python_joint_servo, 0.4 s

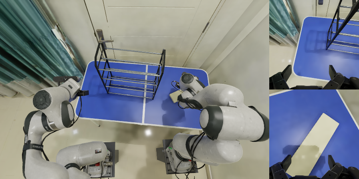R joints -24 0 13 -153 -48 160 66, 449 -407 113, 18 -30 -94, -56 -81 15, 89. L joints 8 -63 3 -163 -2 128 12, 351 356 380, 47 -1 -88, -2 -100 -1, 89. Camera 8 33 1164, 40 -2 -91, -5 -100 1
right.servo_j([-0.424, -0.004, 0.219, -2.664, -0.840, 2.800, 1.144])
right.gripper.move(0.089)
left.servo_j([0.136, -1.091, 0.056, -2.851, -0.040, 2.233, 0.202])
left.gripper.move(0.089)

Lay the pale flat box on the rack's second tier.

right.servo_j([-0.374, 0.130, 0.240, -2.602, -1.161, 2.758, 1.595])
